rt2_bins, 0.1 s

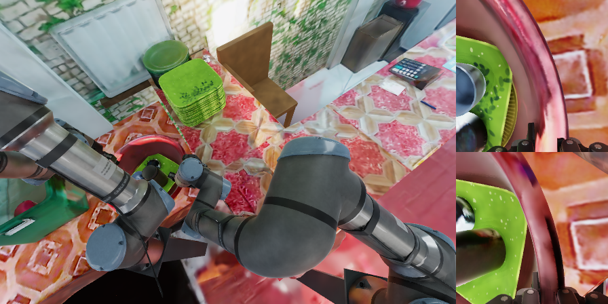R 284 365 123, 5 44 -89, -12 -89 -45, 13. L 330 747 126, -2 -18 -98, 12 98 -18, 21. Camera 72 3 962, 43 18 -88, 20 -97 -10

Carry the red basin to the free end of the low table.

0 128 128 128 128 128 128 254 128 128 127 128 128 128 255
